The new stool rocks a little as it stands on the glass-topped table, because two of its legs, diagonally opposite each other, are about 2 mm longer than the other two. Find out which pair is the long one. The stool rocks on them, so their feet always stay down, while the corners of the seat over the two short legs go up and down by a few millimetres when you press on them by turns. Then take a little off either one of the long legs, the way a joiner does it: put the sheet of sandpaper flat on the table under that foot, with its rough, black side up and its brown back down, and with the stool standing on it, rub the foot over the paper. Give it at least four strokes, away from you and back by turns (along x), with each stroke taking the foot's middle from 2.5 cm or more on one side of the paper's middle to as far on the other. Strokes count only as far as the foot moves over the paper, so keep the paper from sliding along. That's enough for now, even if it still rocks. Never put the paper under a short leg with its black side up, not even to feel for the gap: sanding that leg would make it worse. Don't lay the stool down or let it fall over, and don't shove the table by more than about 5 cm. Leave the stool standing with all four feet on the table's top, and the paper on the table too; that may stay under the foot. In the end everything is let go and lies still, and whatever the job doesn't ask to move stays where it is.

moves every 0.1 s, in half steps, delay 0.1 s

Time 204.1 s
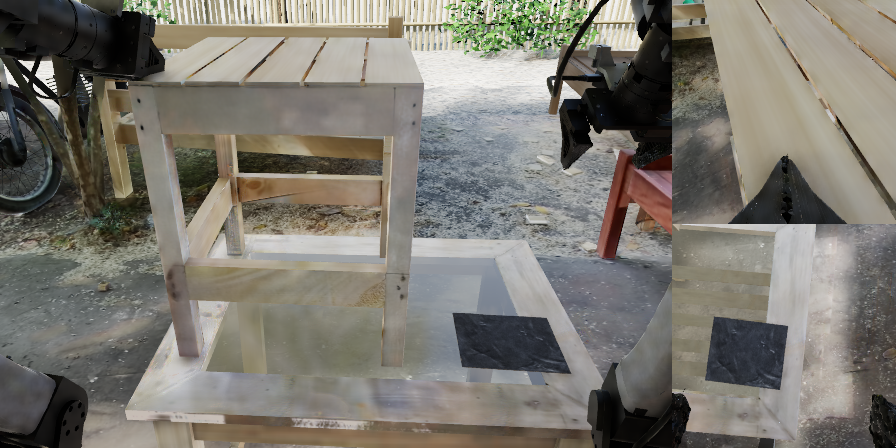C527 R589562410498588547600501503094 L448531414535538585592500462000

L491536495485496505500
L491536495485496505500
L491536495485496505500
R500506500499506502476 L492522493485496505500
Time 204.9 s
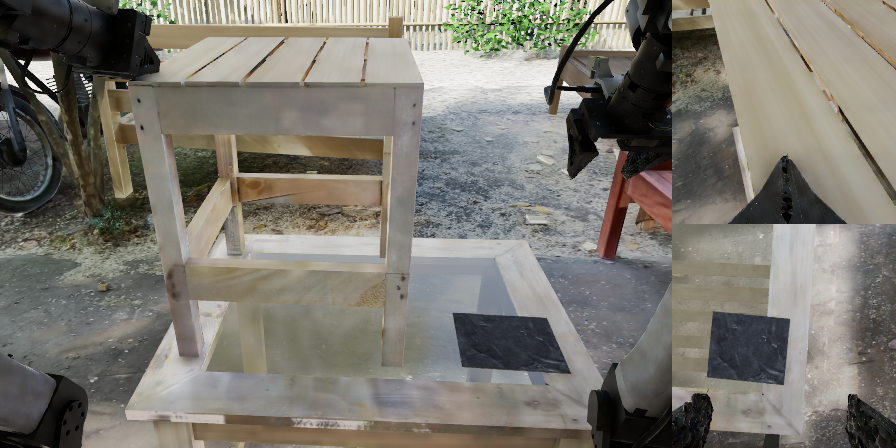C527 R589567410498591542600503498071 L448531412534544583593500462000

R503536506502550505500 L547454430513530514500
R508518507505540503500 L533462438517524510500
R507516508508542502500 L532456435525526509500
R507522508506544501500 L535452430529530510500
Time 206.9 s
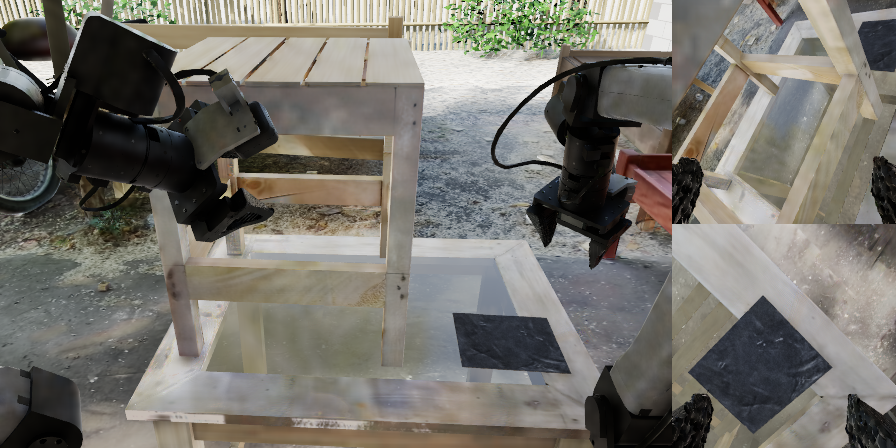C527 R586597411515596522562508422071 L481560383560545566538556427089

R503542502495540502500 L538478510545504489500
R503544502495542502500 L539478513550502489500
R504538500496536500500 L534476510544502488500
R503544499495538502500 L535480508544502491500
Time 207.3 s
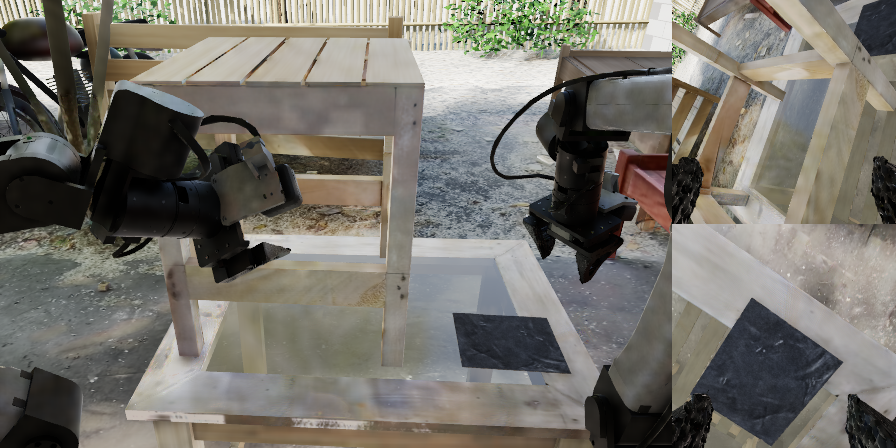C527 R586604411515597516547507412070 L486571383559540570528571436089

R501546498495542502500 L538478510548500488500
R503540499495536502500 L535476508540502486500
R501546498493538501500 L536484509540500490500
R499546497492540502500 L541482512545500489500
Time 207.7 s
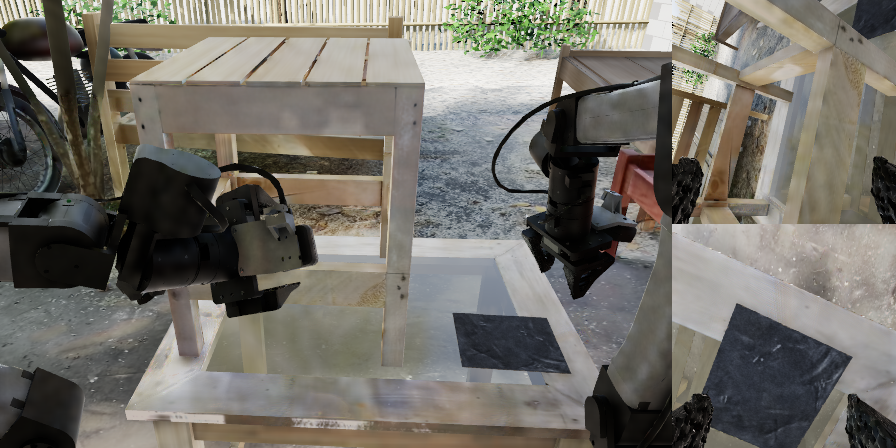C527 R586610411516598511531505405070 L489579384558533574519583448089

R500540496493534501500 L537478507539500488500
R498546495492532502500 L535488511539498492500
R498552492494534503500 L535484515542496491500
R497544494494526503500 L528470511536496486500
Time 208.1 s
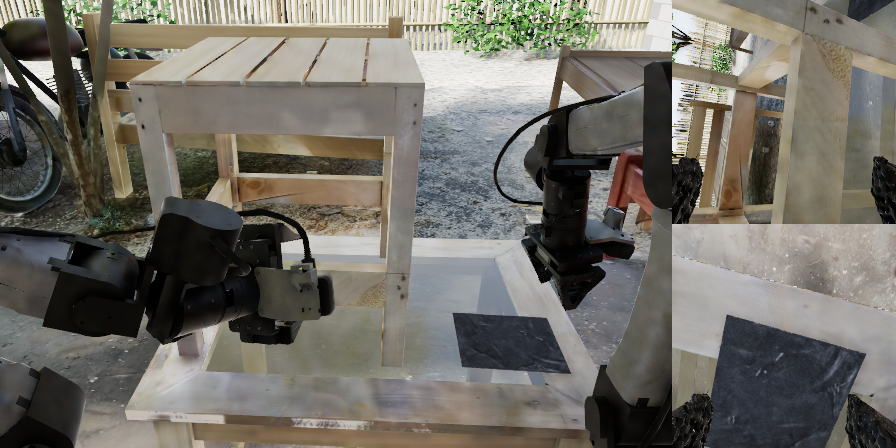C527 R586615412516598507518504402070 L492589385556530577508591459089

R498548492494526503500 L527478513536496489500
R498546496494522503500 L526470515537494487500
R499544493494520503500 L526474515535494488500
R498544492494518503500 L521472512531494486500
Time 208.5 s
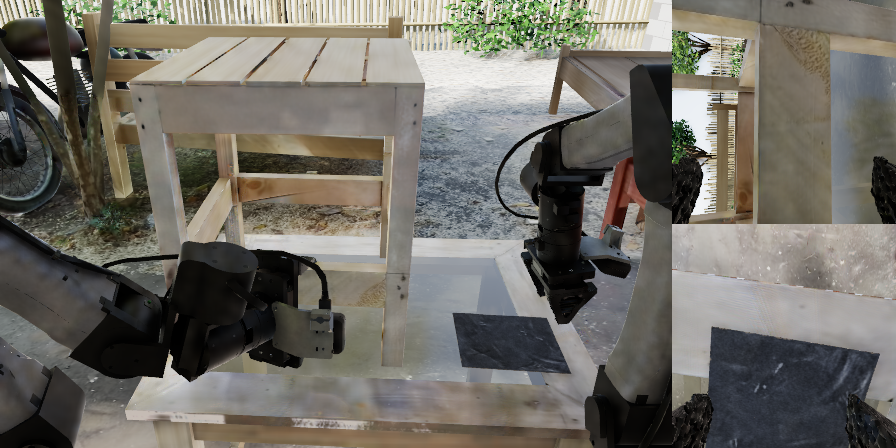C527 R586622413516599504506503400070 L495598387553524581498596473089

R498536492494516503500 L522456510530494480500
R498532492494514503500 L521456507526494478500
R499528490494512503500 L519458506524496479500
R498526487494512503500 L518456505520496477500
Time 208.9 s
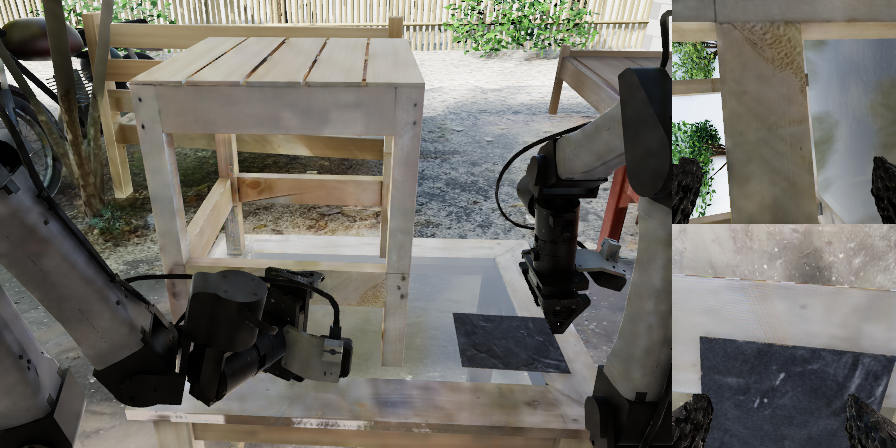C527 R585627413514599502500502400070 L496605389549519585489598485089

R499522486494510503500 L514454503517498478500
R501522487492510502500 L515456502516498477500
R502522485492510502500 L513462501515498478500
R502522485492510502500 L512470502513498482500
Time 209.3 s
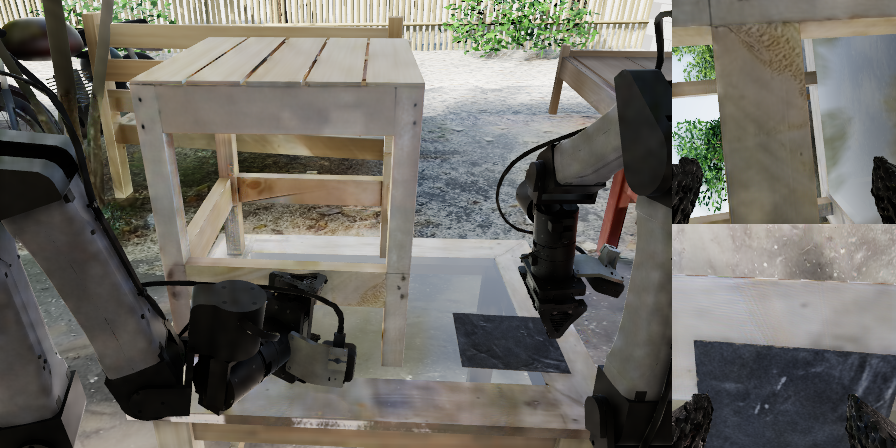C527 R585629413514599503497503400070 L497605390549514586489599490089

R502520485492508502500 L512468502513498482500
R502516485493508501500 L512462500509498480500
R503514483491506500500 L512458500507498479500
R503512483491506500500 L510458499506500478500
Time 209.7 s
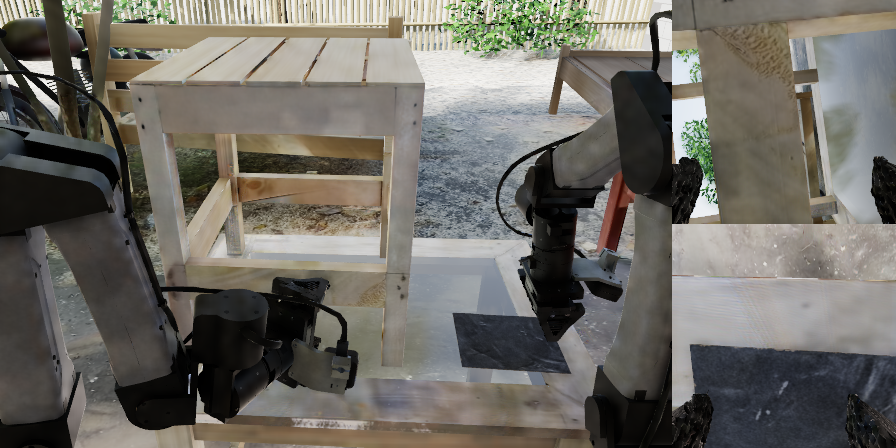C527 R585631414513599502495503400070 L497607391548512587486599494089

R503510483490506501500 L511460497506500478500
R503510483491506500500 L511460497506500478500
R503510483491504500500 L511464497505500480500
R503508483493504501500 L511468497504500481500
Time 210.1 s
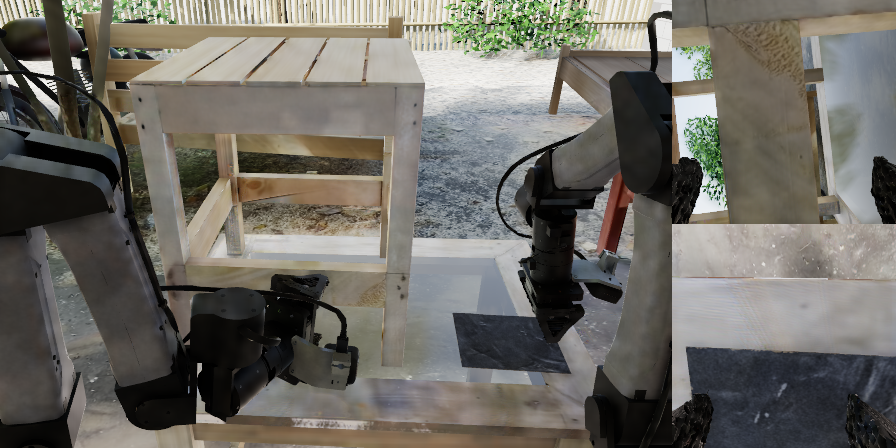C527 R585632413513599501494502400070 L497605391548510587489599495089

R502504485493502501500 L510476499503500486500
R501502487495502502500 L509482500501500489500
R500502488 L507486499501500494500
R500500488 L506490501
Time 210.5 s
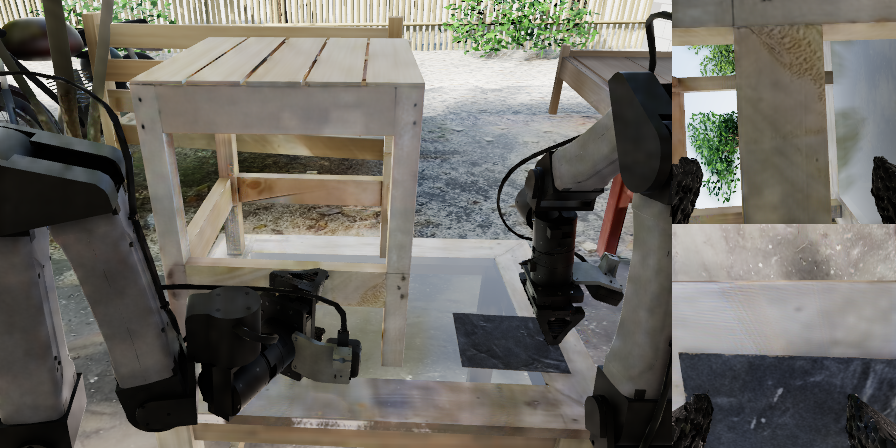C527 R585632413513599500493501400070 L498603391548506588494600496089

R500500488 L504494500
R500500491
R498500495
hold
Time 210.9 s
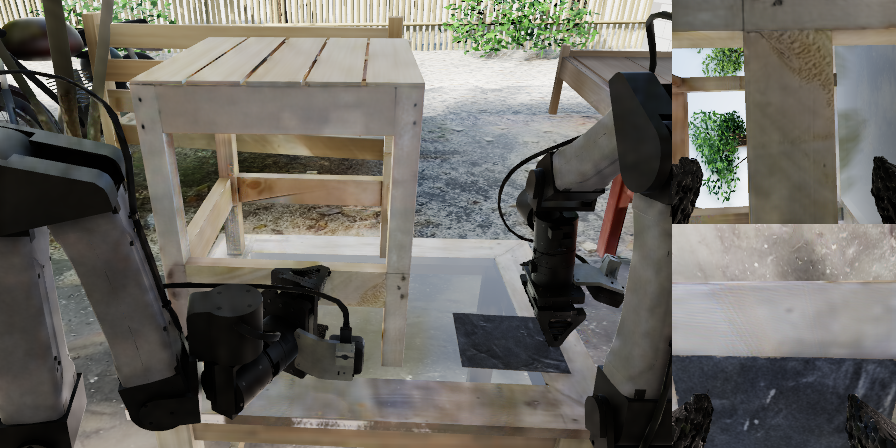C527 R585632412513599499492500400070 L499602391548505588496600496089

hold
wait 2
R503502499 L516502525
R504504498 L529504546
R503504499 L528508544
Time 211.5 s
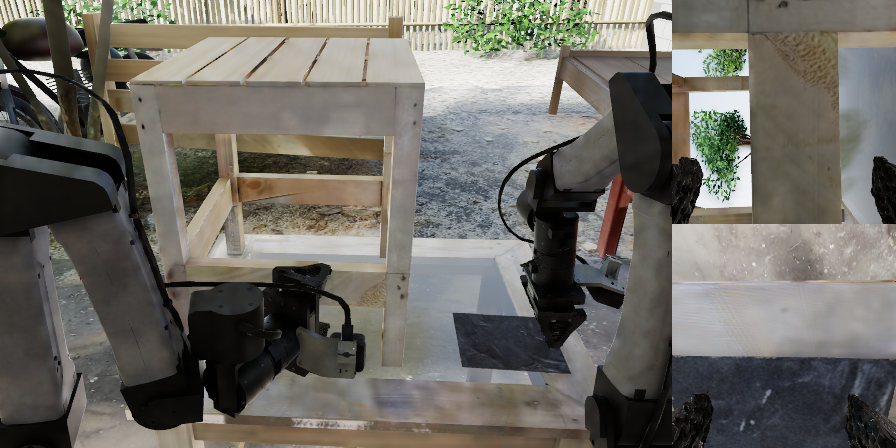C527 R585633411513599498492499400070 L500601392547504588498600497089

R503502502 L529522542499504506500
R503502506 L530524533498508508500
R505502507 L533522535499508506500
R505502507 L529520530499508506500
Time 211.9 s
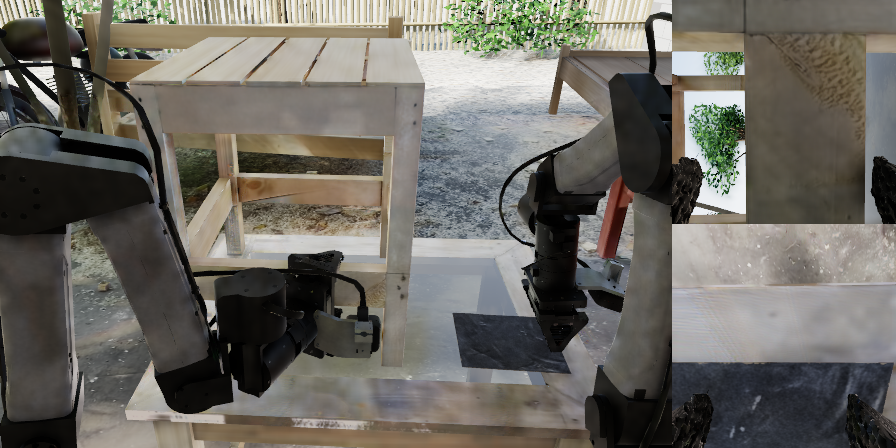C527 R585633410513599496492497400070 L504601399546503589499600497089

R504502509 L520522518498508508500
R501502510 L516522516498506508500
R502502513 L514522515498506508500
R501504514505498498500 L515524518498506508500
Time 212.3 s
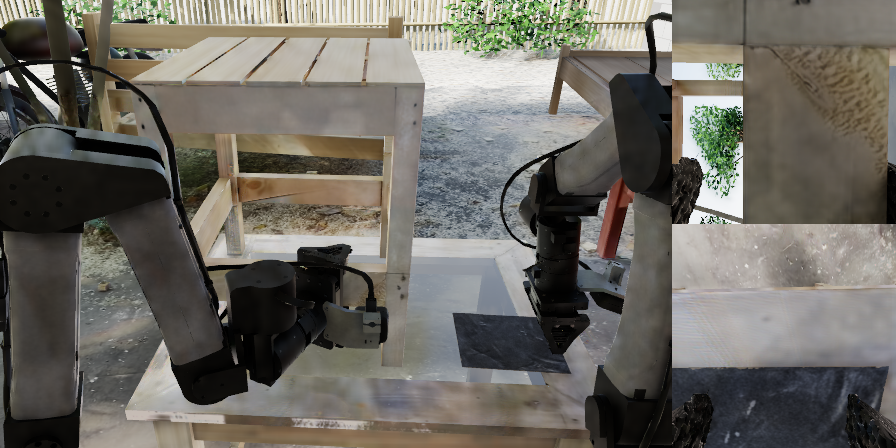C527 R586634409513599496491497400070 L506600403547502588500600497089

R501504514505498498500 L515526518497504510500
R502506517507498499500 L510526510497504510500
R502510517507498499500 L506526501497504510500
R502512517507498499500 L500528496497504510481
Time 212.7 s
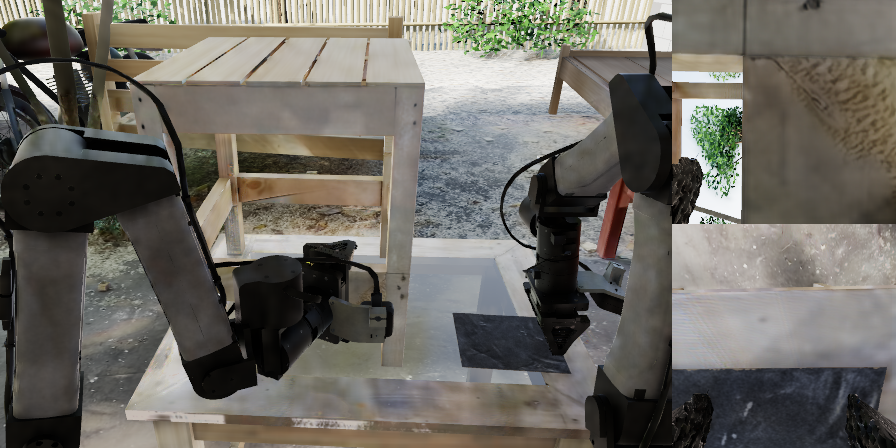C527 R586634408513599495491496400070 L508600405547502588501600497089

R503514520507498499500 L497528494497504510481
R502510522510498499500 L497522494498504508460
R501506523510498499500 L496510495500504504460
R501504523510498499500 L498500496501504498460
